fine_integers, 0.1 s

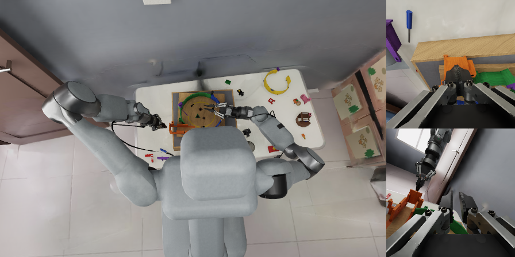R 413 -36 263, 19 98 9, 87 -21 45, 14. L 348 192 149, 0 -46 -89, 100 -1 0, 0. Camera -43 50 1316, 31 -1 -95, -5 -100 0
41271,-3600,26346,-10624,-14104,-17461,1382,34784,19196,14919,19663,19423,-4747,0

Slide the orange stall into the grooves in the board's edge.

41294,-3611,26375,-10622,-14102,-17479,1406,34931,19623,13461,19474,19382,-4913,0
